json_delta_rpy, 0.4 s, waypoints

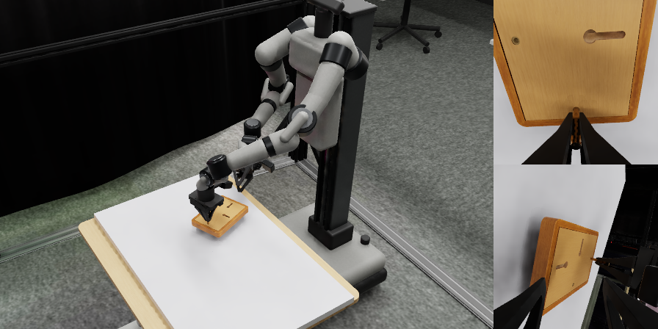R 342 26 96, 63 61 -48, 35 32 88, 50. L 508 85 70, -3 1 -100, -27 96 1, 6. Camera 1241 1370 1292, -47 -68 -56, -82 57 0

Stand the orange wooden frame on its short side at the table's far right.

{"right": {"position": {"x": -8.8, "y": -32.4, "z": 35.3}, "rotation": {"roll": 8.9, "pitch": -8.4, "yaw": 4.6}, "grip": 0.56}, "left": {"position": {"x": 4.7, "y": -16.6, "z": 76.7}, "rotation": {"roll": -0.8, "pitch": -1.8, "yaw": -10.8}, "grip": 0.00}}
